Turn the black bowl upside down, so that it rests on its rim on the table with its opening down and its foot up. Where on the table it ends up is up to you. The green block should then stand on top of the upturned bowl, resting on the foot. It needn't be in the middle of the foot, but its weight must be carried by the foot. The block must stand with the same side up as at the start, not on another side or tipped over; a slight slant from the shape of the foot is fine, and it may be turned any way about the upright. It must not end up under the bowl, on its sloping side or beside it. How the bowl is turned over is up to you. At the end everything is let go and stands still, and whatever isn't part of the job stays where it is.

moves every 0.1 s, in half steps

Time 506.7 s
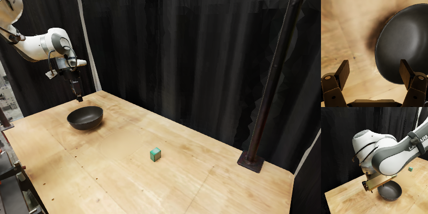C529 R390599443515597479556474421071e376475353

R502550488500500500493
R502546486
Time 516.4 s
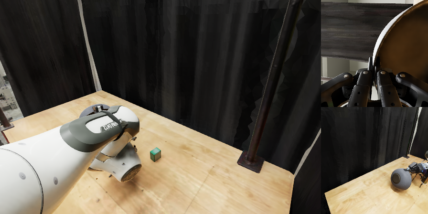C529 R429582400444485582492599512005e433522254

R510534479487496494540
R530532458483496491540
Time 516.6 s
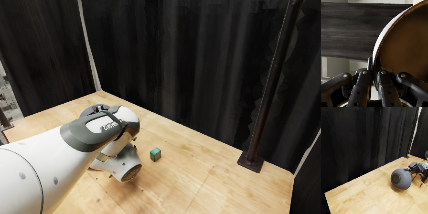C529 R429582400444486582492599512006e433522254

R545530443482496489540
R537522441480494486540
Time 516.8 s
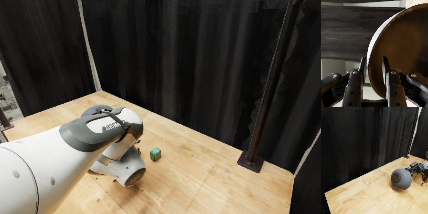C529 R435585396446491584496600508031e433518253

R524518445476492486540
R509520451474490487540
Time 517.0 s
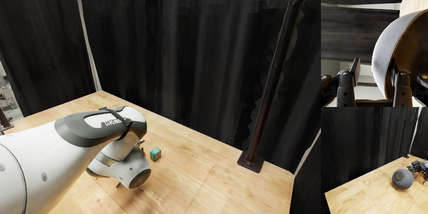C529 R438586393446496584500600505050e432514253

R500526455470490487540
R492528462468490486533
